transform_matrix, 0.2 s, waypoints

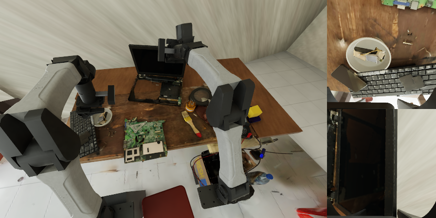R 662 -184 233, 87 13 -47, 49 -13 86, 56. L 407 318 135, -2 20 -98, -100 -8 0, 58. Camera 55 3 587, 56 -9 -82, -17 -99 -1
right matrix: -0.044 0.488 0.872 0.662 0.983 -0.135 0.126 -0.184 0.179 0.862 -0.474 0.233; gripper: 0.056
left matrix: 0.077 -0.997 -0.016 0.407 -0.976 -0.078 0.202 0.318 -0.203 0.000 -0.979 0.135; gripper: 0.058

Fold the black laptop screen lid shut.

right matrix: -0.032 0.440 0.898 0.643 0.982 -0.152 0.110 -0.180 0.185 0.885 -0.427 0.224
left matrix: 0.090 -0.996 -0.015 0.407 -0.975 -0.091 0.204 0.318 -0.204 -0.004 -0.979 0.135
